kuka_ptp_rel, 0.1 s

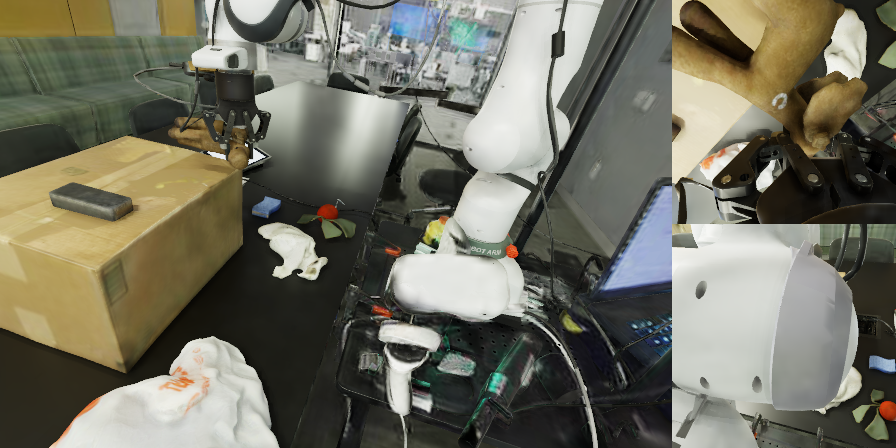R joints -34 7 39 -123 -1 125 -131, 528 53 349, -8 6 -99, -69 -72 1, 45. Camera 162 653 629, 18 -83 -53, -95 -29 14

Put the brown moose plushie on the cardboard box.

PTP_REL {A1 0.34, A2 2.37, A3 -0.40, A4 2.39, A5 -1.73, A6 -0.49, A7 0.88}
GRIP(5.4)
